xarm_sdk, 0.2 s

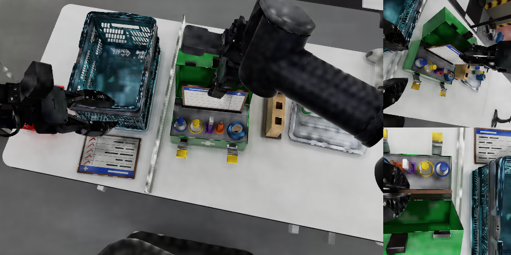R 508 -1 195, -1 26 -96, 100 3 0, 5. L 380 223 260, 30 -70 -65, -92 -39 0, 45. Camera 149 3 913, 33 5 -94, 15 -99 0
right.set_servo_cartesian([508.4, -0.9, 194.7, 180.0, -15.2, 91.8])
right.set_gripper_position(43)
left.set_servo_cartesian([380.4, 222.6, 260.4, 179.7, -49.7, -66.8])
left.set_gripper_position(381)

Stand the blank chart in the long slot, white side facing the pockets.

right.set_servo_cartesian([508.4, 0.1, 189.8, 179.8, -15.3, 92.0])
right.set_gripper_position(0)
left.set_servo_cartesian([380.4, 222.7, 260.3, 179.7, -49.8, -66.7])
left.set_gripper_position(389)
